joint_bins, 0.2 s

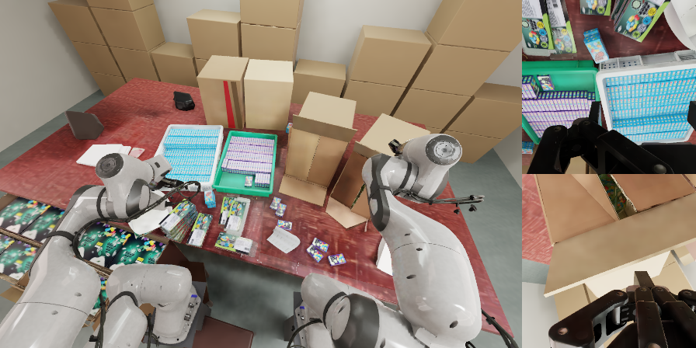R joints -18 -35 -7 -137 -6 149 28, 484 -538 539, 67 -30 -68, 64 69 33, 0. L joints 3 -62 7 -161 4 127 6, 353 360 394, 47 2 -88, 2 100 3, 88. Camera -114 -45 1078, 64 4 -77, 9 -100 2

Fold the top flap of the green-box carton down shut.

128 133 127 123 127 138 128 0 128 128 128 128 128 128 128 254
